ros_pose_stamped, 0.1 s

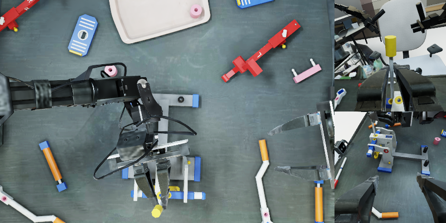R -45 -209 185, -16 91 -39, 99 17 -1, 58. L -144 8 177, -98 -20 2, -20 97 -16, 4. Camera 3 6 871, 3 -2 -100, 0 -100 2
right_pose: {position: {x: -0.0452, y: -0.2091, z: 0.1853}, orientation: {x: -0.540, y: -0.634, z: -0.354, w: 0.425}}
right_gripper: {position: 0.0582}
left_pose: {position: {x: -0.1441, y: 0.0075, z: 0.1766}, orientation: {x: 0.011, y: -0.700, z: 0.128, w: 0.702}}
left_gripper: {position: 0.0039}

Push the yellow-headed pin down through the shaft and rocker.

right_pose: {position: {x: -0.0452, y: -0.2091, z: 0.1852}, orientation: {x: -0.540, y: -0.634, z: -0.354, w: 0.425}}
right_gripper: {position: 0.0592}
left_pose: {position: {x: -0.1392, y: 0.0073, z: 0.1753}, orientation: {x: 0.001, y: -0.688, z: 0.133, w: 0.714}}
left_gripper: {position: 0.0022}
